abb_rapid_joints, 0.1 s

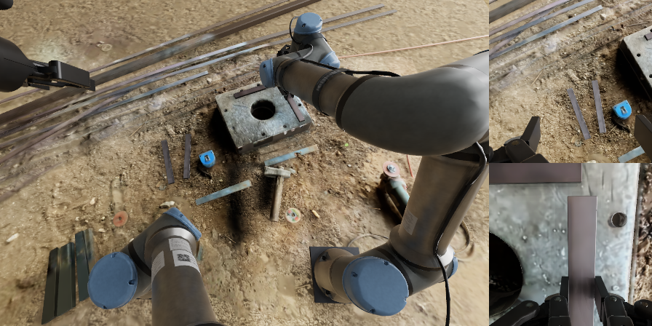R joints -69 -126 -87 -58 90 -2, 680 -182 106, 0 0 -100, 37 -93 0, 25. L joints -46 -53 -110 -86 70 40, 371 349 497, 49 0 -87, -1 -100 -1, 87. Camera 77 -7 820, 37 1 -93, 2 -100 -1
T_ROB_R: MoveAbsJ [-69.1,-125.7,-86.6,-57.8,90.4,-1.9], vmax, fine, tool0;
T_ROB_R: g_MoveTo 24.9;
T_ROB_L: MoveAbsJ [-45.9,-52.7,-109.7,-85.7,70.2,40.3], vmax, fine, tool0;
T_ROB_L: g_MoveTo 87.1;

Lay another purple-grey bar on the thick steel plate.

T_ROB_R: MoveAbsJ [-68.1,-126.3,-85.5,-58.5,90.3,-1.3], vmax, fine, tool0;
T_ROB_R: g_MoveTo 0.0;
